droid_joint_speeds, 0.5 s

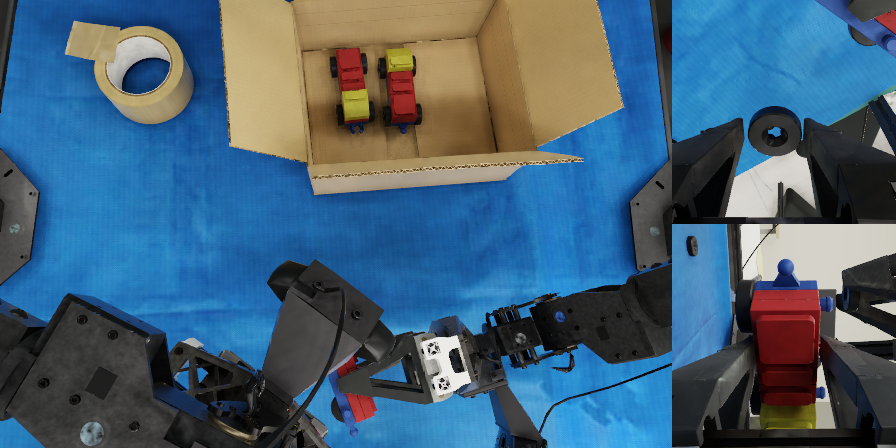R joints 24 18 46 8 -64 -94, -172 -18 141, -29 96 -1, -1 1 100, 31. L joints -25 18 -16 1 88 -80, -194 64 196, 1 -1 -100, -58 -81 0, 27. Camera -135 11 681, 21 -2 -98, 1 -100 2

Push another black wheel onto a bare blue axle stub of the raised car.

[0.00, 0.01, 0.00, 0.00, -0.01, 0.00, 0.64, 0.07, 0.50, -0.80, 0.00, 0.29, 0.09, 0.72]
